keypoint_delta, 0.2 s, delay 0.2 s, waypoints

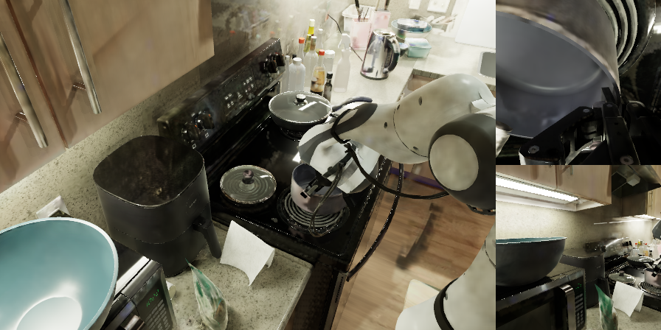R 176 769 793, -37 88 30, -62 1 -79, 7. Camera 923, 0 64 77, 100 0 0

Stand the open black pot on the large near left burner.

R484522460494496505504498515
